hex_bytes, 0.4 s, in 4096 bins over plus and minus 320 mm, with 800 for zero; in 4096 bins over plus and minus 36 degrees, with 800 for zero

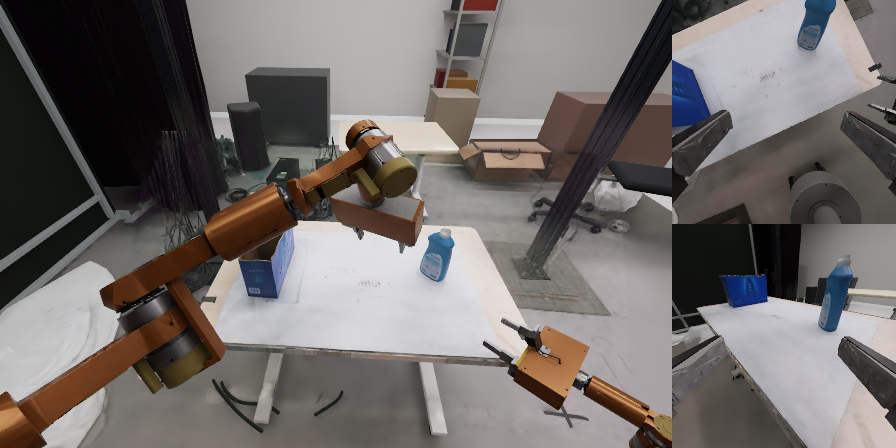R 388 616 398, -65 14 75, 75 1 66, 84. L 96 390 468, 21 91 37, 87 -1 -48, 84. Base. Camera 726, 0 60 80, 100 -1 0

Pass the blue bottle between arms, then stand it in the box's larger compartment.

80080080080080080000080080080080080080000C87F7EC807
